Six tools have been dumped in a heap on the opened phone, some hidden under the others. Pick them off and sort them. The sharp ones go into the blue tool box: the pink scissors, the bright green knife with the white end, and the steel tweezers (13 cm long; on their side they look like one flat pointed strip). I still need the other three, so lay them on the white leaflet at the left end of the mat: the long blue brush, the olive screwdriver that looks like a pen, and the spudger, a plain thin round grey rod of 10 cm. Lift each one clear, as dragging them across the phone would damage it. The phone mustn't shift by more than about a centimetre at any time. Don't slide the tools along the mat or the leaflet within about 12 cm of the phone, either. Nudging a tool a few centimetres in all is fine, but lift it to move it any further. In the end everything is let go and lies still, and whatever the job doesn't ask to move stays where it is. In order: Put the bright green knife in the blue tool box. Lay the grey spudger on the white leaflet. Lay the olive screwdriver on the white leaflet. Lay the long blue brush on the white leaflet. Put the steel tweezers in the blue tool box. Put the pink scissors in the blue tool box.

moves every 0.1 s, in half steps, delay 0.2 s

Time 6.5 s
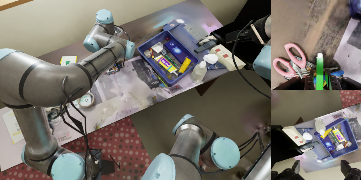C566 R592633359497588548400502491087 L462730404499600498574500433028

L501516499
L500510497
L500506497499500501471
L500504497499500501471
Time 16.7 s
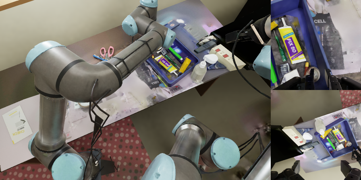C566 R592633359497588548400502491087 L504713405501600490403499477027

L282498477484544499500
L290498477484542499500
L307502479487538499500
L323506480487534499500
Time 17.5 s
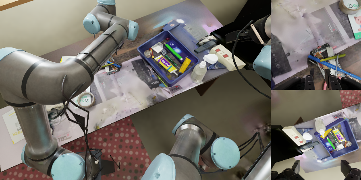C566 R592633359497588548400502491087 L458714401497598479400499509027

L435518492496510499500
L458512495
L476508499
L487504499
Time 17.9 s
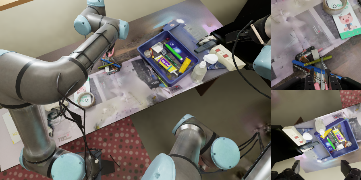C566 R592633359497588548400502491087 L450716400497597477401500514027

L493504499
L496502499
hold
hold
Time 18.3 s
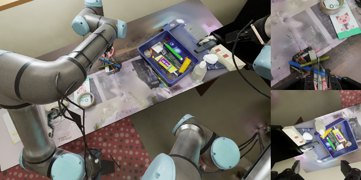C566 R592633359497588548400502491087 L448717399497597477401500514027

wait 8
L500528497500500500487
L500556492500500500487
L500574489497500500487
L498586484
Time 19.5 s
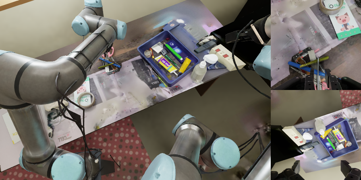C566 R592633359497588548400502491087 L448719399497597477401500514021

L500576486
L500564486
L500546489
L501530493
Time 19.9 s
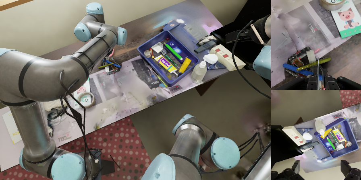C566 R592633359497588548400502491087 L448728398496597476401500514014

L501518496
L503512497
L503506497500502500485
L501504499500502500485
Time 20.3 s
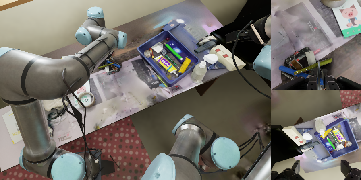C566 R592633359497588548400502491087 L448731397496597476401500514014

L501502499500502500485
hold
hold
hold
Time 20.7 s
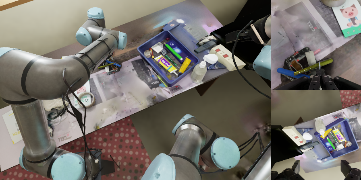C566 R592633359497588548400502491087 L448731397496597476401500515003

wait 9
L500484500
L500466500
L497434500
L497402503
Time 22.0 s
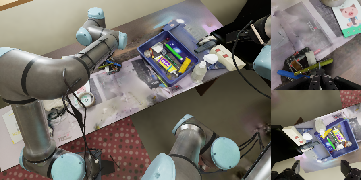C566 R592633359497588548400502491087 L448730396496597476401500515003

L483390503
L472388503
L459404505
L451420505
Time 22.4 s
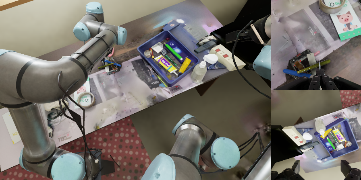C566 R592633359497588548400502491087 L447719396496597476401500515003

L460446503
L472464503
L483480503
L492488503
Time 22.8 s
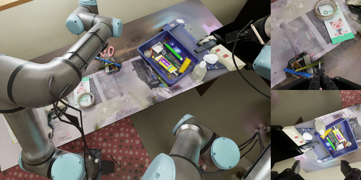C566 R592633359497588548400502491087 L442711397496597476401500515003

L494492503
L497494503
L497496503
L497496503
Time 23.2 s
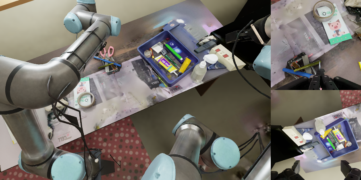C566 R592633359497588548400502491087 L441711397496597476401500515003

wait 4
L479500479501494501497
L459500457504490501497
L426502422506482503497
L400502393507476504497
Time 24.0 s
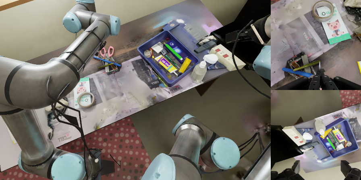C566 R592633359497588548400502491087 L440710396496597477401500514003

L374502368510470504497
L359502350511468506497
L349502337511464506497
L343504332511464506497
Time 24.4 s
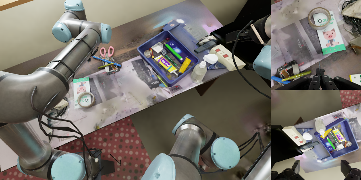C566 R592633359497588548400502491087 L427710383497598480400498504003

L340504329513462504497
L340504329513462504497
L340504329513462504497
L341504328513462504497
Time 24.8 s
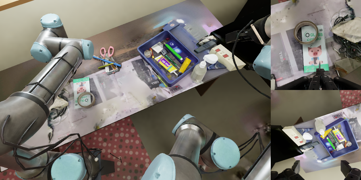C566 R592633359497588548400502491087 L408710363498599484401496489003

L341504328513462504497
L340504326511462503497
L340504326513462501497
L340504326513462501497
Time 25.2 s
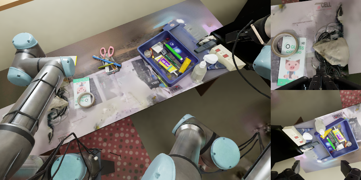C566 R592633359497588548400502491087 L388710343498599489404495473003

L341504328513462501497
L341504328511462500497
L349520335511464500497
L354534340511464500497
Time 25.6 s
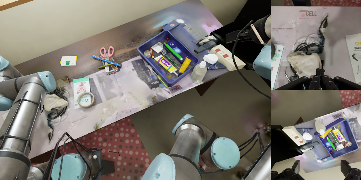C566 R592633359497588548400502491087 L366710320499600495410497456003

L378566364510472498497
L399594386507476499497
L429612419504484499497
L453622442503490500497
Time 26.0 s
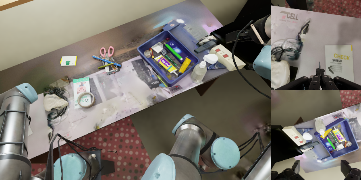C566 R592633359497588548400502491087 L350716303500600499417499445003

L473614465
L487604479
L494582489
L500566494
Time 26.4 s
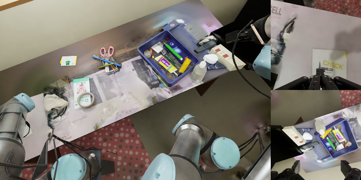C566 R592633359497588548400502491087 L345728298499600500419500442003

L501544496
L503528497
L501518499499500499514
L501512499499500499511
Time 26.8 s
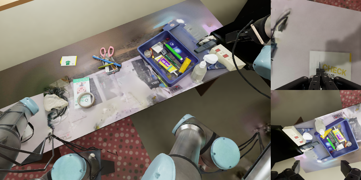C566 R592633359497588548400502491087 L345735298499600500419500442003

L501508499499500499511
L501506499499500499511
hold
hold
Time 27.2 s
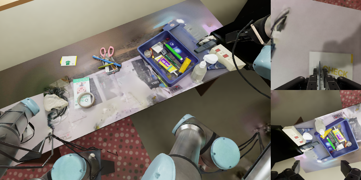C566 R592633359497588548400502491087 L345736297500600500419500442014

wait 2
L501482499
L501460499
L504422504501496499512
L507390507501492499512
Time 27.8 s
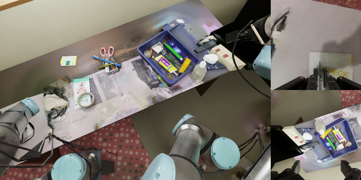C566 R592633359497588548400502491087 L345735297500600499419500442014

L533370532501480496512
L559360557501470493511
L594388592501460490500
L620420618501454490500
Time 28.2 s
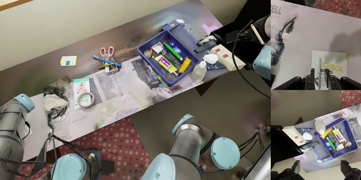C566 R592633359497588548400502491087 L348721301502600500423501436026

L641452636500452489500
L653474647500450489500
L658486653498450487500
L660492654498448487500
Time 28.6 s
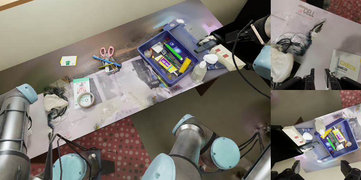C566 R592633359497588548400502491087 L361714314506600501435504424025

L661496655497448486500
L663498657497448486500
L663498657497450486500
L663500657496450487500
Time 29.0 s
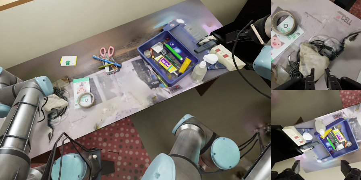C566 R592633359497588548400502491087 L380713332511599502453507412025

L663500657494450486500
L663500657494450486500
L663500657494450486500
L663498657494450486500
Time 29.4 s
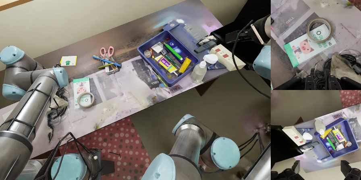C566 R592633359497588548400502491087 L400713351516599503473507404025

L657500651493452487500
L651504646493454487500
L637514632493458487500
L626524620493460487500
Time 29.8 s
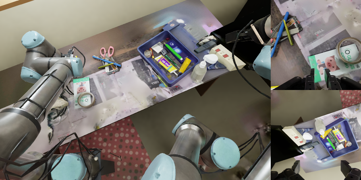C566 R592633359497588548400502491087 L420713372521598504496505400025

L607536602493466490500
L591546587493470490500
L573550569496476493500
L559552555497484494500
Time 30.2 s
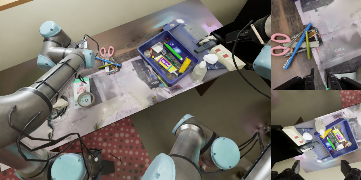C566 R592633359497588548400502491087 L433716384525597504510502401025

L539538538497490497500
L524526524499494499500
L513514513
L507506507
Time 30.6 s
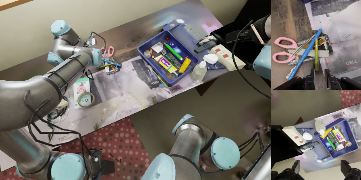C566 R592633359497588548400502491087 L439722390526596504516500401025

L504502504
L503500503
hold
hold
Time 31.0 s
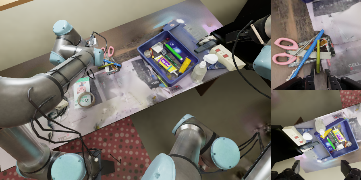C566 R592633359497588548400502491087 L440722391526596504517500401025

L510528501
L517554503
L521574504
L524584501
L521576501
L517564500
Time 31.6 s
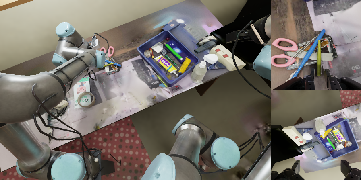C566 R592633359497588548400502491087 L442728392526596505517500401025

L511546500
L507532499
L504520499
L501512499
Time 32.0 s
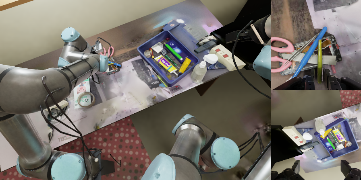C566 R592633359497588548400502491087 L444736392526596505517500401025

L500506497500500497474
L500504497500500497474
L500502497500500497474
hold
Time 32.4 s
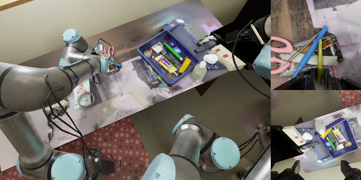C566 R592633359497588548400502491087 L444737392527596505517500401018

L499500499500500500488
L499500499500500500488
L499500499499500501488
hold
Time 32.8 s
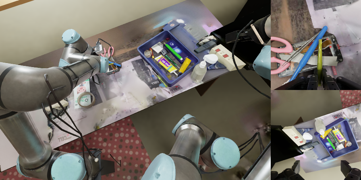C566 R592633359497588548400502491087 L444737392528596505517500402012

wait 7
L500486500
L500470500
L500440500
L501412501
L494386497
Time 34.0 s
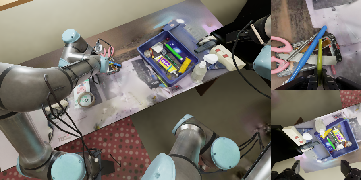C566 R592633359497588548400502491087 L444735391527596504517499402012

L487368490
L467374476
L447388462
L434414453
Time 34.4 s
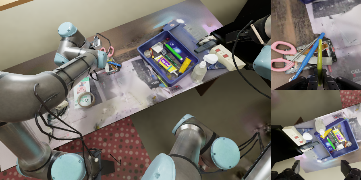C566 R592633359497588548400502491087 L443722391527596504517499402012

L427438448
L432458450
L437472453
L454482466
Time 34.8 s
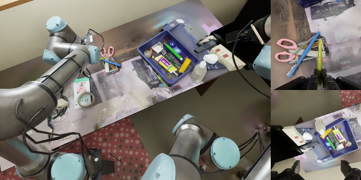C566 R592633359497588548400502491087 L435712386527596504517499402012

L472488478
L484492487
L493494493
L496496496
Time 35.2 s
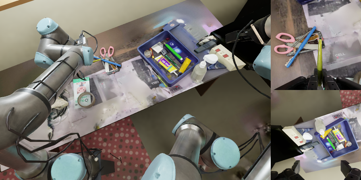C566 R592633359497588548400502491087 L430711382527596504517499402012

L497496497
hold
hold
hold
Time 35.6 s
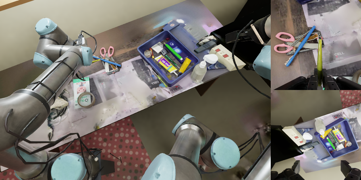C566 R592633359497588548400502491087 L430710381527596504517500401012

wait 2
L476500485503508503490
L450500468504516504490
L410502443507528507490
L378502422509538511490
L349502402510546513490
L329500391510552515490
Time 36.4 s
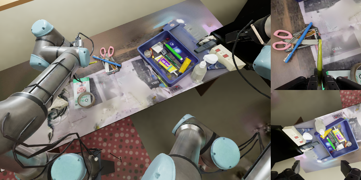C566 R592633359497588548400502491087 L422710377525597504510502400012

L316500382510556515490
L311500376509560517490
L308502373509562517490
L306502372507562518490
